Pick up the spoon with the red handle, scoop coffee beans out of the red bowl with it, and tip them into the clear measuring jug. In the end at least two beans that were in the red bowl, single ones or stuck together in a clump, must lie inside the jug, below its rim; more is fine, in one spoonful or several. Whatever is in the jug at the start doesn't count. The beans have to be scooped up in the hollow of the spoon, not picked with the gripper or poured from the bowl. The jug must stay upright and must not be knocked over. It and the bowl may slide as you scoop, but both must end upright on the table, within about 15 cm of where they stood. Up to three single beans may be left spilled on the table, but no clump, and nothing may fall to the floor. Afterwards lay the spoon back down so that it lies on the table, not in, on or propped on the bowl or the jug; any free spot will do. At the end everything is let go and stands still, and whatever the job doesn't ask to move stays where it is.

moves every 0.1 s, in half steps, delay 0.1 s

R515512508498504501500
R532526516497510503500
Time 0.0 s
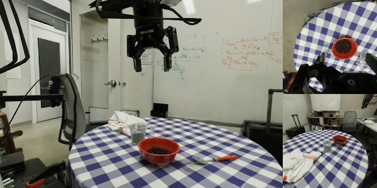C505 R509499354508599514421498561083e406403288

R558546529495518504494
R583560543491526507494
R610578558490534509490
R630590569487540512495
R644600578487542514491
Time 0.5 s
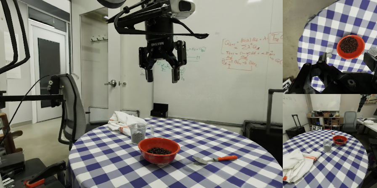C505 R520508359507599509431498572072e419401299

R652604584486544516495
R657606587486546516490
R660606588488546516494
R657606587488546516490
R654604583488546518495
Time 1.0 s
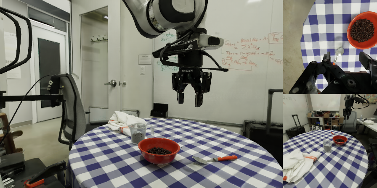C505 R547527373499600501455499589058e451408327

R652604582491546519491
R653604579491546519495
R648608575493544519491
R641610572495542518495
R620608564496534516494
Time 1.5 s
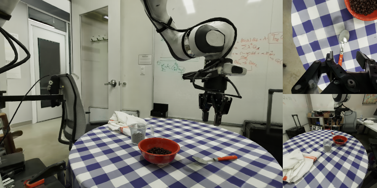C505 R568544384489599497478500598046e472427344

R603602556499528513500
R575586543501520510500
R553570533502516508500
R533540522502510506500
R519516517503508503500
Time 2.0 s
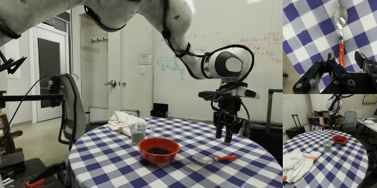C505 R580561390484599497489502599044e486450350

R510498514503506503500
R505490511503506503500
R502490508503504503500
R500494506503504503500
R499498504
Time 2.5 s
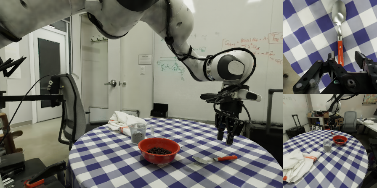C505 R581561391484599497490501600044e488454350

hold
hold
hold
hold
hold
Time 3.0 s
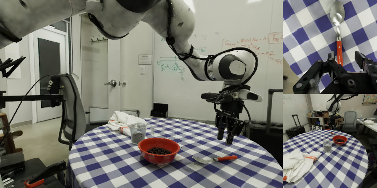C505 R581561392483598498491500600044e488455350

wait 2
R497514497500496500500
R495528495500494500500
R492552492500490500500
R493570490500484500500
R497576490501484498500
R502576491501486496500
R504558493503490495495
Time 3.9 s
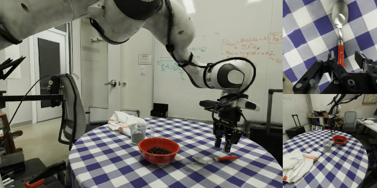C505 R579571391481598497487501599044e489459351

R507542494503492495495
R507522496503492495500
R510508497503494495500
R508502500501494496500
R508500500501494498500
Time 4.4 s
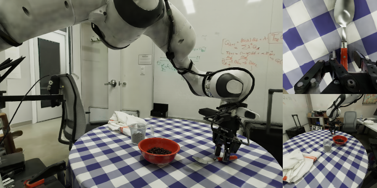C505 R579576390481598497486500599039e490462351

R508500498501494498500
R508502498501494498500
R505502496501494498500
R506502498
R504502499
R501502498
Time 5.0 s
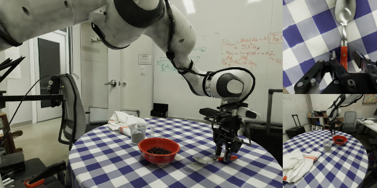C505 R580576390482598498484499599039e490462351

hold
hold
hold
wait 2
R498500499500500500461
R498500499500500500461
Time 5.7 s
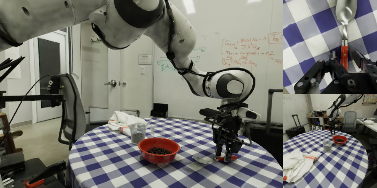C505 R580577390483598497483500599033e490462351

R498500499500502500463
R498500499500502500472
R498500499500502500481
R498500499500500500486
R498500499500500500486
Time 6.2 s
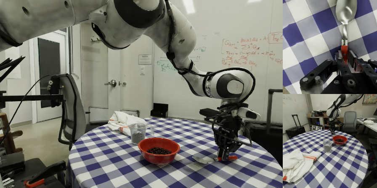C505 R580577390483598498483499599015e490462350

R498500499500500500486
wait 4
R490486488498506501490
R485470477498510501490
R468462447498524501490
R453452422498536501490
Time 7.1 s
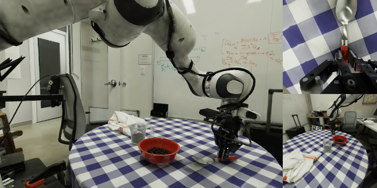C505 R579576388483599498486500599015e489457349

R430454393501550502490
R409456376502560501490
R394470368505564503490
R386482368504566501490
R400496395504556501490
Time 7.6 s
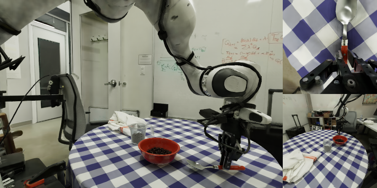C505 R567574366483599502517501598015e484441345

R418504421502546501490
R449504458502532501490
R477502484504522499490
R497496497504516499525
R505496503504512499525
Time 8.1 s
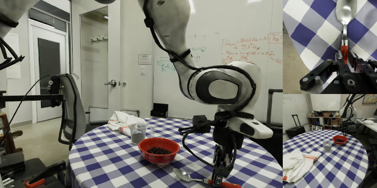C505 R556577355483599505533501594015e481433341

R507496504502510499525
R512492507504508499517
R517490510504508499509
R519488509503508497500
R519488509503506497500
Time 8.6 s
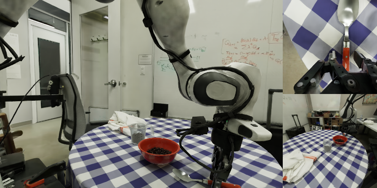C505 R555577355483598505535501594040e480432341

R516490506
R511494503
R508498500
hold
hold
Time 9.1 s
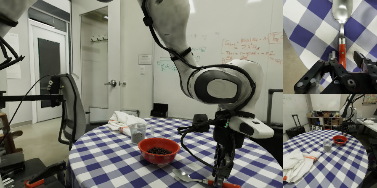C505 R557576355485599507537499593040e480432340

R498498501501500510500
R496492501505500519500
R498488501511500532500
R502490499516500541500
R508498498520500550500
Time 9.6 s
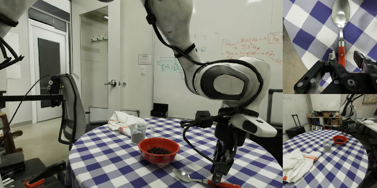C505 R555572356473596510538501592040e483434338

R510508499526498555500
R513520503528496556500
R514530504528496554500
R516540506523496545500
R516544506521496538500
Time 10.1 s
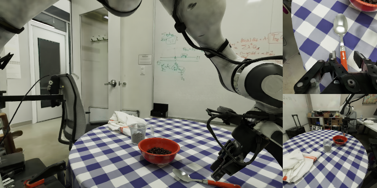C505 R553570355443579523539502592040e493448332

R516538506515496525500
R514530506510496514500
R512518507506498507500
R510508506
R505504505
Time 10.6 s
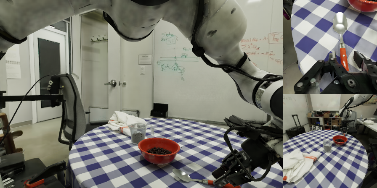C505 R555575356435572525537501593040e499462328

R504504501
R502506499
R501508498
R499506498
hold
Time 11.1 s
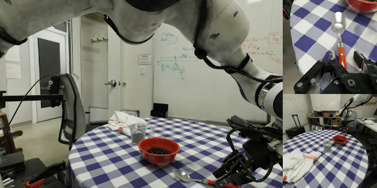C505 R556575356434570527538500593040e500464328

hold
hold
hold
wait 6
R498498499499498498460
R498498499499498498460
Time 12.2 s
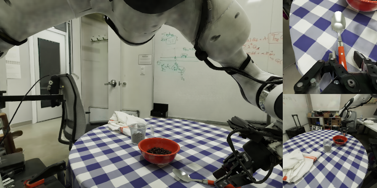C505 R556576356434570527538500593038e500464327

R498498499499498498462
R497498497499500498472
R499498496500500500481
R498500494500500500485
R496500495500500500485
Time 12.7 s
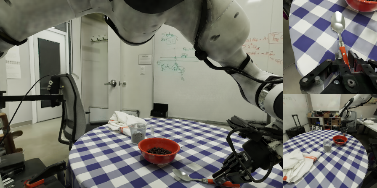C505 R556575357434570527538500593016e500464327

R496500495500500500485
R497500497
hold
hold
hold
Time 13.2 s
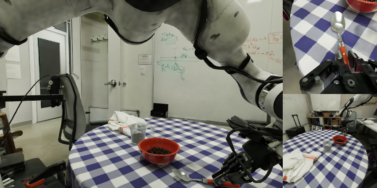C505 R555575356434570527538500593016e499462327

R502482501499498496490
R501460502498500494490
R496424507495500489490
R491396513494502485490
R477368527487506475490
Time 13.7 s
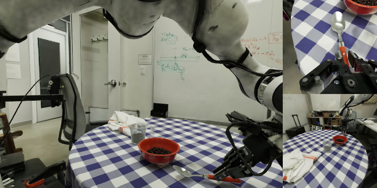C505 R556568357437573527538499592016e495454329

R461350540482512466490
R440350554475518457490
R420354564471520450490
R401380567469522449490
R381408565467524449490
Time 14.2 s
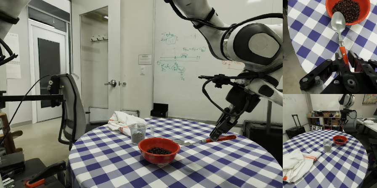C505 R555541369464591520545498589015e476426333

R378448555467524451490
R394466553469522450490
R423480545472518454490
R446488536476516459490
R470498525483512468490
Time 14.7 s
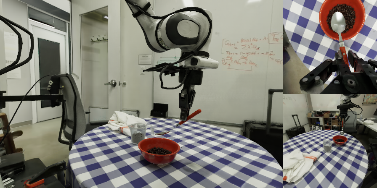C505 R535535380494600502553502585015e452408332

R488504516486510473490
R506500507493508481490
R515496502497508488490
R523490502498506494490
R525488501498506494490
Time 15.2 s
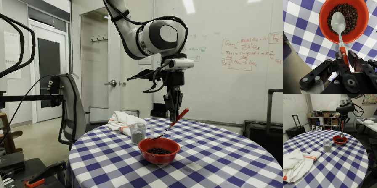C505 R531537382504600496555501583015e447405331

R524486506499506496490
R523488506499504496490
R521488509
R519492507
R514496506
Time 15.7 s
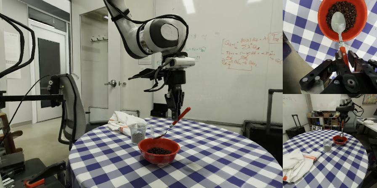C505 R533535382506600496556500583015e447405331

R507500502
R502504501
R500506500
R499508498
R502506499
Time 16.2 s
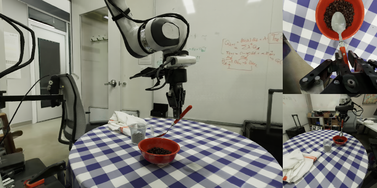C505 R534535382506600496557500582015e447405331

R502504499
hold
hold
hold
hold
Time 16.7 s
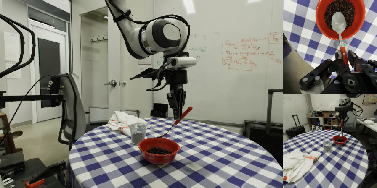C505 R534535382506600495557501582015e447406332

hold
R498492499497502490490
R495486497493502481490
R492476500486502465490
R485470504485502452490
R473470506482502445490
R464474506481502441490
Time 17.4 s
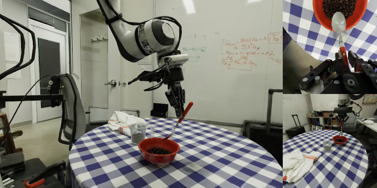C505 R536532382527594481558500582015e445405332

R461486509479500439490
R461498509474502439490
R461516511471502440490
R463534517467502441490
R468554519472500452490
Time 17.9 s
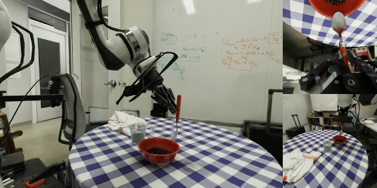C505 R532530383562570464557492582015e441406337

R474568520475500463490
R486566516483500478490
R496558514490500486490
R499548511495498495490
R496540509
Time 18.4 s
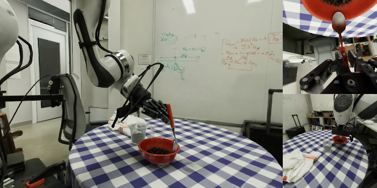C505 R529540386572554457556491582015e441412350

R490532509
R484528511
R477524513
R471522516
R462518521
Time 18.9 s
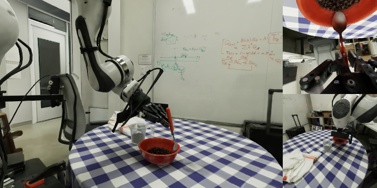C505 R527543388573553457555491583015e441414354

R455514525
R447514527e478504517
R443514526e476504517
R441514525
R442514523
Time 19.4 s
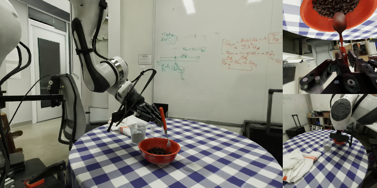C505 R520543394574553459554490584015e438414356

R451514518500504506490
R456514514502504508490
R479514498510504522490
R498512484518504534490
R519514470528502548490
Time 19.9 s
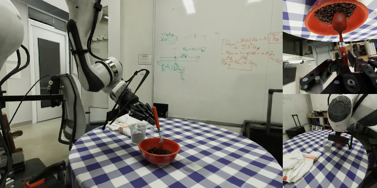C505 R517543397572556459555489583015e437414355

R530512458533500557490
R516512460528498548490
R493512469518498534490
R470512483510496522490
R460512497505496517490
